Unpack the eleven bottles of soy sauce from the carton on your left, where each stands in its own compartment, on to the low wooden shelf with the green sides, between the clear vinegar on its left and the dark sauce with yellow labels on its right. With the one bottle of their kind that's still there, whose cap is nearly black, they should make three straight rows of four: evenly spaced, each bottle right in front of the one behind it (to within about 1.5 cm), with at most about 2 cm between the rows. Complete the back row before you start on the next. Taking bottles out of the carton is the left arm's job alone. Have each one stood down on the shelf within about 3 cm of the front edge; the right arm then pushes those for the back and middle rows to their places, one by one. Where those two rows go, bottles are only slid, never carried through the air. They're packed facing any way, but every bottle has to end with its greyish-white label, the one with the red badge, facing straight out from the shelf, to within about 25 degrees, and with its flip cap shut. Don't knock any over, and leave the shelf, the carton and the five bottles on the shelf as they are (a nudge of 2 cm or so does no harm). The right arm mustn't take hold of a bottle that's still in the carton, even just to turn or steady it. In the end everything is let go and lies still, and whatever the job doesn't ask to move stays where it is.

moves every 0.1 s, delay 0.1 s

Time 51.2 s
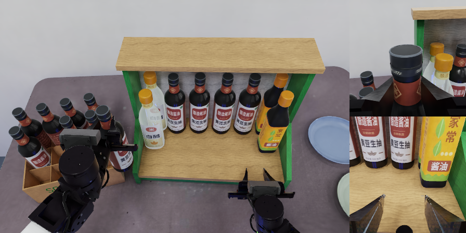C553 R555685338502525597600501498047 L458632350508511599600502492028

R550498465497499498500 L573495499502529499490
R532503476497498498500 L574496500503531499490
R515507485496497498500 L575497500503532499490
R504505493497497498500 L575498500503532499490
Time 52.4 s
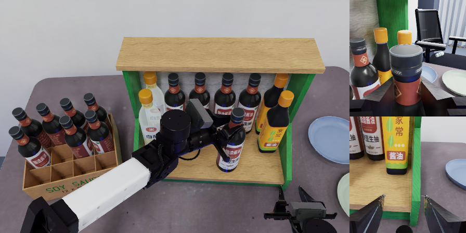C553 R573683326502527596600500498047 L542642352592510537537500407028

L537507495502515499490
L521510496501509500490
L510510497501506500490
L504506496501504499490
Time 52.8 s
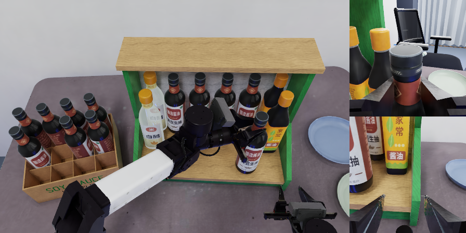C553 R573683326502527596600500498047 L552648352596511527528500404028

L502503495502504498490
L502501495502504499490
L502501495501503499490
L502501495501503500490
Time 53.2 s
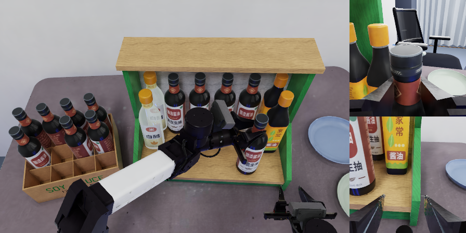C553 R573683326502527596600500498047 L552649352596509527527501404028

L502501495
L501501495
L501501495
L502501495
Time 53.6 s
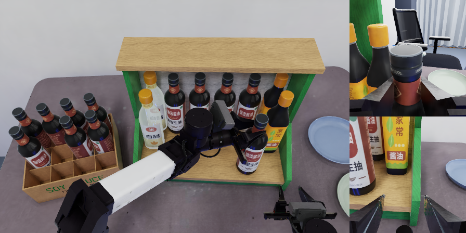C553 R573683326502527596600500498047 L552649352596508526526501404028

L501501496
L501501497
L501500498
hold
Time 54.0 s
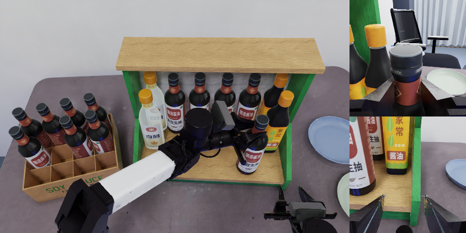C553 R573683326502527596600500498047 L552649351597508525525502403028

hold
hold
L500501499499500500519
L500500499499500500519
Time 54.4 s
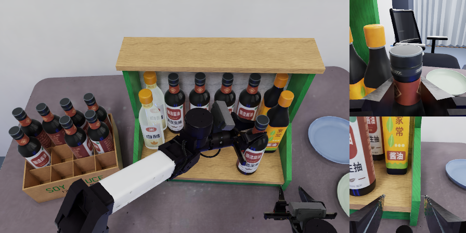C553 R573683326502527596600500498047 L552648351597507524524502403032

L499503500499500501514
L499531502492499507500
L486539499490499507500
L470526495493498503500
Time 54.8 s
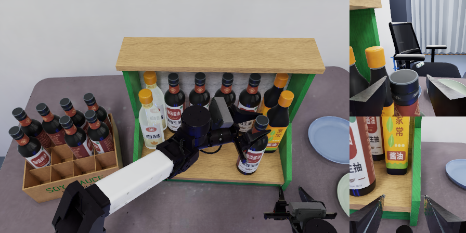C553 R573683326502527596600500498047 L551646349597505523523503403046

L447508493498493497500
L434499491500489494500
L426504496500479496500
L424509502500470498500
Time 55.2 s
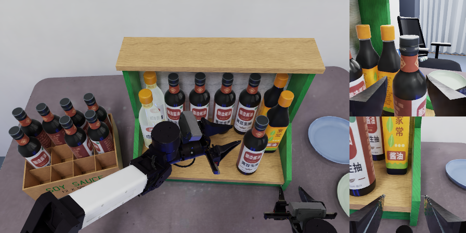C553 R573683326502527596600500498047 L527648346593501536536500407046

L422512506500464499500
L421513508499462500500
L419514508498461500500
L418514507498461500500
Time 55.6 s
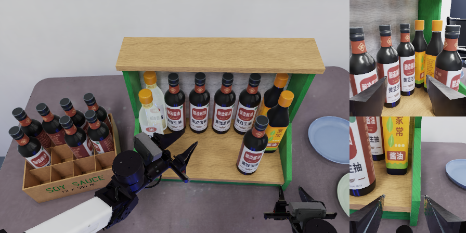C553 R573683326502527596600500498047 L498652348567499574574500433046

R498501500 L417516506498461500500
R495502501 L417516505499461501500
R480508506500503500500 L417516503499461501500
R466513510501505500500 L416515502498462501500
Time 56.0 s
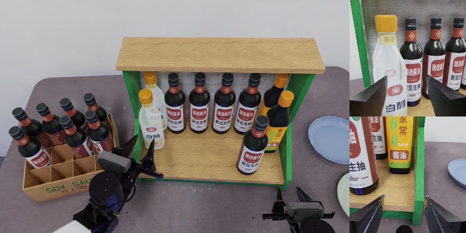C553 R569685326501529596600498500047 L468656350524499597597499476046

R456513513503508501500 L416515501498462501500
R451511515504510503500 L417516500498462501500
R462506512505508504500 L423515498499464500500
R477504507504507504500 L429514497499467500500
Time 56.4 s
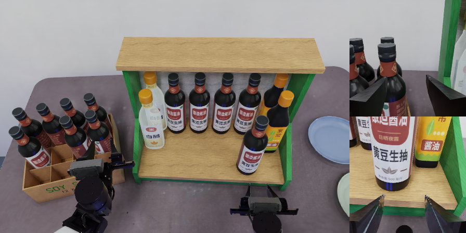C553 R550692332507528596600496494047 L437661352476499597597499524046

R491502503502505503500 L452510497499478500500
R498501500501503502500 L471507497498487500500
R502501499 L488504498498494500500
R502501499 L494504498498497501500
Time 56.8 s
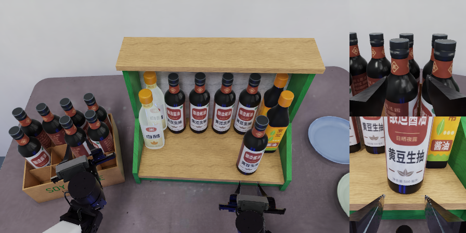C553 R548692333510526596600499490047 L425662353457499590590498543046

R502502499 L497506498498498501500
R502502499 L497505498
R502501499 L497505497497499501500
L497505497497499501500
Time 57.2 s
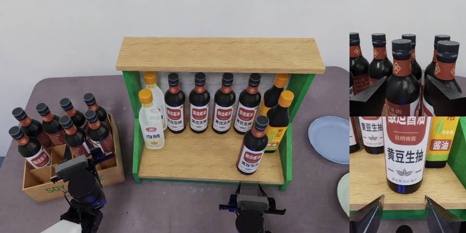C553 R548692333510526596599499489047 L424662352457499590590498543046

L498505498
L499504499
L499502500
hold
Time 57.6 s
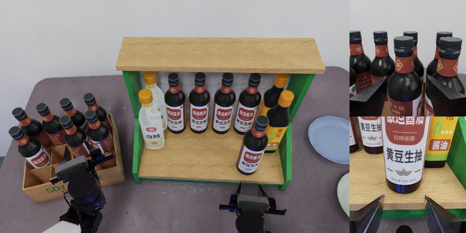C553 R548692333511526596599499489047 L424663352456500590590500544046

hold
hold
hold
R500501504 L499500503
R500501509 L497500505
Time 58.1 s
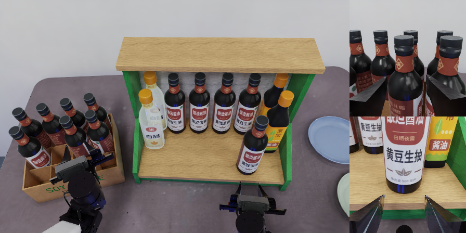C553 R549692333511527596599499489047 L423664352456501590590500544046

R500501522500502500500 L491498517
R499501532500503500500 L487497529
R499501528 L486497532
R500500521 L487496530
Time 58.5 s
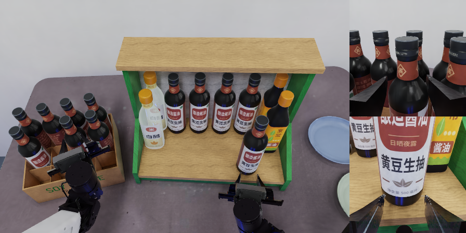C553 R549693342515527595599499484047 L418664361454502589589501546046

R500500516 L491497523
R499499515 L494498518
R501499522501498500500 L498498510502501499463
R502500529501497500500 L500497504502501499463
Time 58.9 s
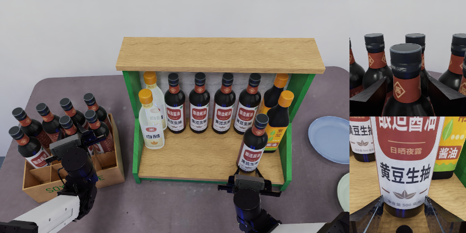C553 R550693348515527595599499485047 L415664368455501589589501545033

R501500530500496500500 L501497502502501499477
R500501527499496499500 L502497502501501499482
R500502521499497499500 L502497501501501499482
R499503516 L502498501501501500482
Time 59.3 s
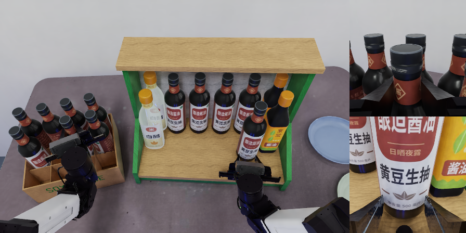C553 R551693358512527596599500487047 L415664368455502589589501545028

R499503514 L502495501502501500490
R499503514 L502493501503501499490
R499502512 L502479501505501499490
R499502511 L502466501507501499490
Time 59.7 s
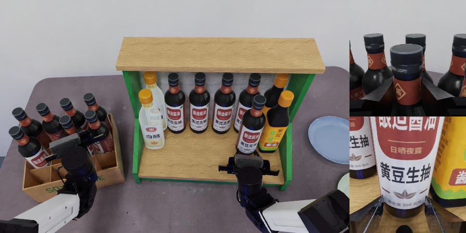C553 R551694362512527596599499488047 L415664368455503589589501545028

R500502507 L501448501507501500490
R500502504 L500429500509500500490
R499501495 L499415500512499500490
R499501488 L498410499513498500490
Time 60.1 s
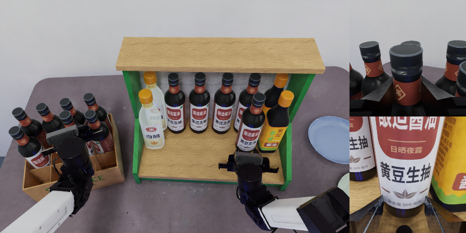C553 R551694363511527596599499488047 L416654369457509590590504543028

R498499471 L498423498512498500490
R498497458 L497436496511498500490
R499497469 L497452496511498500490
R500498486 L497459496512498500490
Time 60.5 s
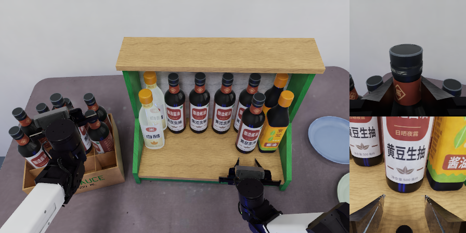C553 R550694352510528595599498490047 L416642370457509590590505542028

R500498496 L497460496513498500490
L497458496515498500490
L497456496516498500490
L497455496516498499490
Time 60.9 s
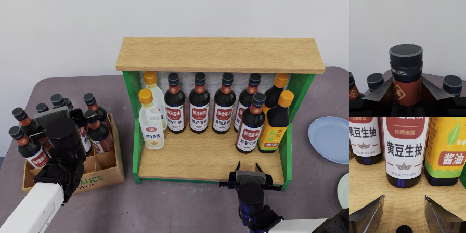C553 R550693350511527596599499489047 L416642369457511590590506542028

L497460497515498499490
L498472498511499499490
L500486499506500500490
L501494501503501500490
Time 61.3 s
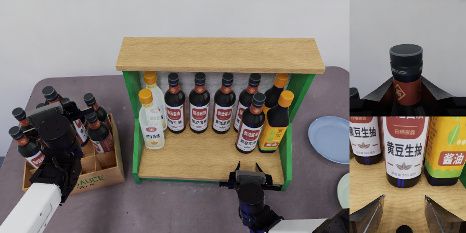C553 R550693349511527596599499489047 L415633369455502590590501545028

L501495501
L501496501
hold
hold
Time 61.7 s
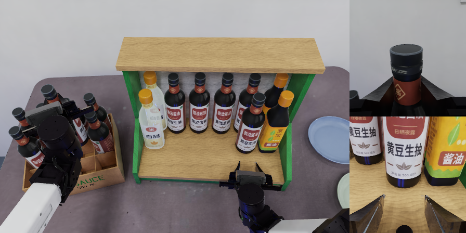C553 R550693350511527596599499489047 L415632369455500590590500545028

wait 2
R501500498 L501500499
R501500495
R504499477501497500500 L505500490500502500490
R508498459501496500500 L510500481500503500490
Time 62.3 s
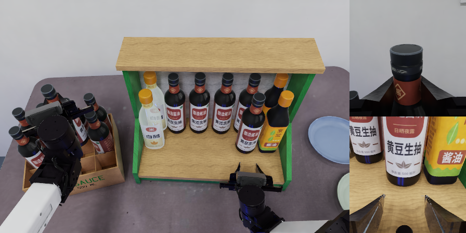C553 R550693346509527596600499491047 L416632368456499590590500544028

R511496449500495500500 L519500466499506500490
R512496445500495500500 L526504457497509500490
R510501461499497499500 L537508459495514501490
R507504479 L545510466495518502490
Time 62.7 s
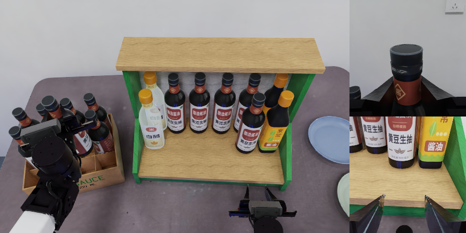C553 R553691326502525597600500498047 L425628352467497594594498533028

R503502492 L558512480495525502490
R502501497 L567512491495530502490
L573512498496533503490
L574511499496534503490
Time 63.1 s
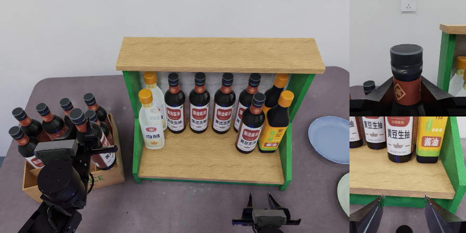C553 R554691324502526596600500498047 L448629346502499600600499498028

L574511501497533503490
L573508502498533502490
L573505503500533501490
L573503504502533500490
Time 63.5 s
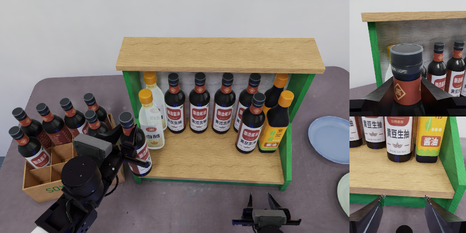C553 R554692324502526596600499498047 L476634346544504590590500456028

L572504505502534500490
L572505506502534500490
L571506505502534501490
L571506504502534501490
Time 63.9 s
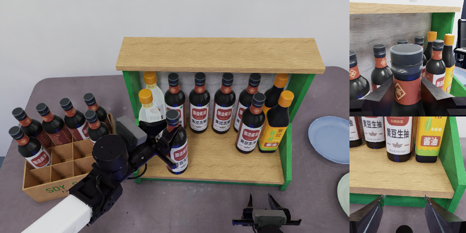C553 R554692324502526596600499498047 L503637350577504563563499423028

L568507502502533501490
L565509501502531501490
L552513500501525501490
L539517499500520502490
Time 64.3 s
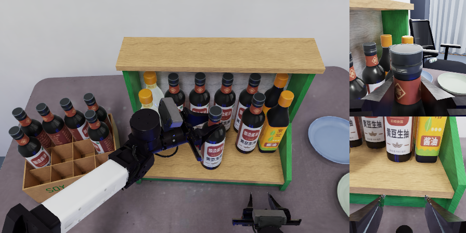C553 R554692324502526596600499498047 L528640352596502530530501404028

L522519498499512502490
L510520499499506502490
L504518499499503502490
L502516498
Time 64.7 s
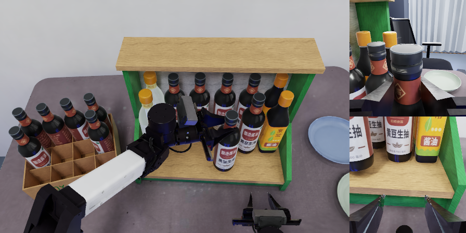C553 R554692324502526596600499498047 L533645352598502519519501402028

L500514498
L500514498
L501512498
L501510498
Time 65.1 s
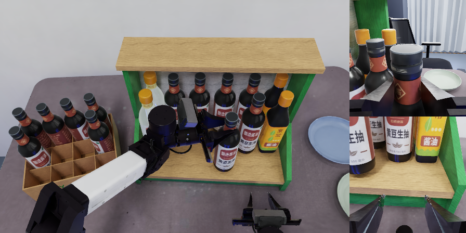C553 R554692324502526596600499498047 L533646352598502519519502402028

L501510498
L501510498
L501509498
L501508498
L501506498
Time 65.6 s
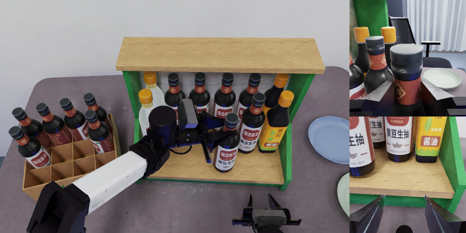C553 R554692324502526596600499498047 L533647352598503519519502402028

L500504498
L500503499
hold
hold
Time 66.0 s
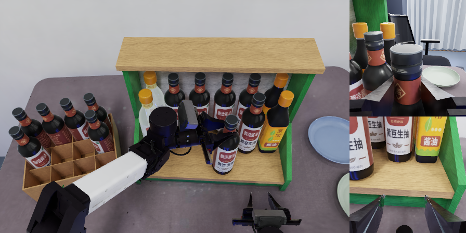C553 R554692324502526596600499498047 L533649351598504518518501402028

hold
L500501500500500500519
L500502500500500500519
L499504500499500500513
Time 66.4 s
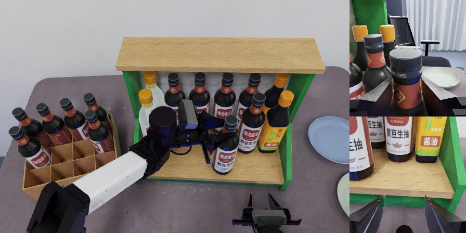C553 R554692324502526596600499498047 L533641351598496518518508402044

L499528502491499505500
L485537501487499507500
L471536498487498506500
L449532494487495505500
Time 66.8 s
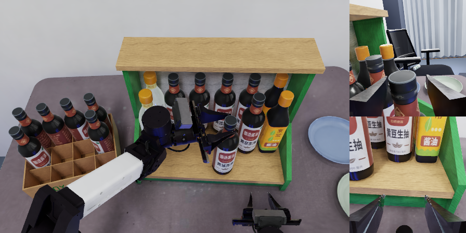C553 R554692324502526596600499498047 L528640349598495518518510402046

L436530489487492504500
L428531491487486503500
L427533493487482503500
L426537500487480503500
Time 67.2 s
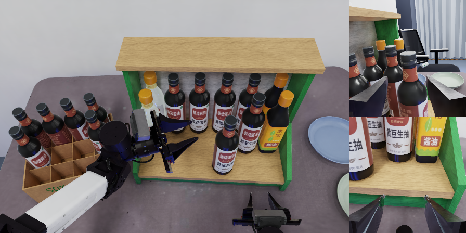C553 R554692324502526596600499498047 L501641344595493532532508406046

L425540505487480503500
R498500501 L425543508486481502500
R495501502 L426543509486483501500
R479502509500498500500 L426543512486485500500
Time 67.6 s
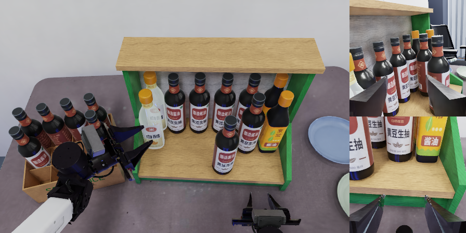C553 R553692325502527596600498498047 L471646347583493555555509417046

R464502516 L427543514486486499500
R453502521501497502500 L427543515487487498500
R449503522502498502500 L427543515487488497500
R463502516 L432541514487489496500
